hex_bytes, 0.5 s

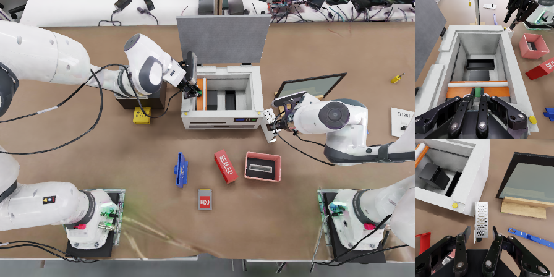R 270 810 335, -10 94 32, 96 0 29, 57. L -61 806 483, 53 85 0, -1 0 -100, 14. Camera 938, -2 95 32, 100 2 0

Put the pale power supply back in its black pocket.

8078007FF800800800504800800800800800800FFD
